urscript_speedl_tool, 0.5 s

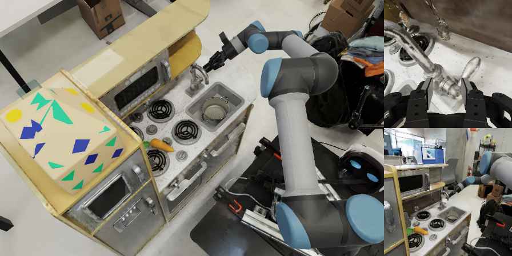R 69 1055 948, -78 55 -30, -5 42 90, 34. Camera 1226, 0 86 51, 100 0 0

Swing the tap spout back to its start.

speedl(in_tool([-0.008, -0.043, -0.026, 0.09, -0.10, -0.33]), a=5)
rq_move(164)
